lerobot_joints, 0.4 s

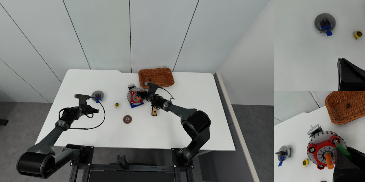R joints 37 100 -58 -54 16 96, 385 -70 166, 65 28 -71, -7 -90 -42, 18. L joints -5 64 -30 0 27 -2, 260 287 173, 50 -4 -86, -8 -100 -1, 0. Camera -117 -13 1014, 52 -1 -85, 2 -100 2
{"right_j1.pos": 36.8, "right_j2.pos": 99.7, "right_j3.pos": -57.7, "right_j4.pos": -53.5, "right_j5.pos": 16.5, "right_j6.pos": 96.0, "right_grip.pos": 18, "left_j1.pos": -5.3, "left_j2.pos": 63.7, "left_j3.pos": -30.1, "left_j4.pos": 0.0, "left_j5.pos": 27.4, "left_j6.pos": -1.9, "left_grip.pos": 0}

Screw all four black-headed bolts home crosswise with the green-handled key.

{"right_j1.pos": 39.0, "right_j2.pos": 99.2, "right_j3.pos": -56.5, "right_j4.pos": -70.8, "right_j5.pos": 18.4, "right_j6.pos": 57.3, "right_grip.pos": 0, "left_j1.pos": -5.3, "left_j2.pos": 63.7, "left_j3.pos": -30.1, "left_j4.pos": 0.0, "left_j5.pos": 27.4, "left_j6.pos": -1.9, "left_grip.pos": 0}
